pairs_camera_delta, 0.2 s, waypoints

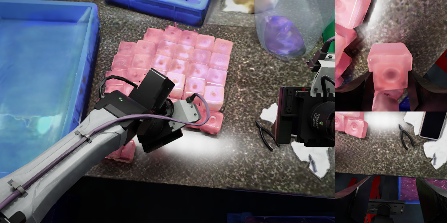R 258 34 479, 1 -14 99, 100 1 -1, 72. L -35 66 642, 34 22 92, 35 87 -34, 46. Camera 705, 0 -39 -92

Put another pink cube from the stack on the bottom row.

R: position x=+1 y=-1 z=+0 rotation rx=-0.3 ry=+0.3 rz=+0.2 grip=-1 | L: position x=-12 y=+23 z=+9 rotation rx=-0.7 ry=+7.3 rz=+13.8 grip=-11
